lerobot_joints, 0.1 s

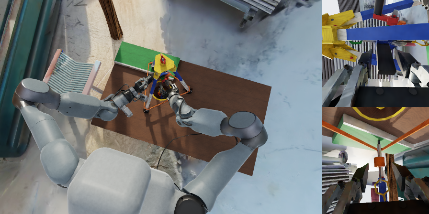R joints -155 -66 70 96 -82 -25 -24, 548 36 293, 64 58 -50, -67 74 1, 44. L joints -10 -37 99 -107 5 28 -51, 525 82 420, 84 -54 0, 0 0 -100, 40. Camera 115 -83 1541, 23 7 -97, 30 -95 0
{"right_j1.pos": -155.3, "right_j2.pos": -65.5, "right_j3.pos": 70.0, "right_j4.pos": 96.1, "right_j5.pos": -82.4, "right_j6.pos": -24.6, "right_j7.pos": -24.4, "right_grip.pos": 43, "left_j1.pos": -10.2, "left_j2.pos": -36.9, "left_j3.pos": 98.6, "left_j4.pos": -106.9, "left_j5.pos": 4.6, "left_j6.pos": 28.1, "left_j7.pos": -51.1, "left_grip.pos": 40}

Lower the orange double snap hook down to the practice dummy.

{"right_j1.pos": -156.0, "right_j2.pos": -66.7, "right_j3.pos": 70.8, "right_j4.pos": 93.8, "right_j5.pos": -81.5, "right_j6.pos": -24.1, "right_j7.pos": -23.5, "right_grip.pos": 44, "left_j1.pos": -10.2, "left_j2.pos": -36.9, "left_j3.pos": 98.6, "left_j4.pos": -106.9, "left_j5.pos": 4.6, "left_j6.pos": 28.1, "left_j7.pos": -51.1, "left_grip.pos": 41}
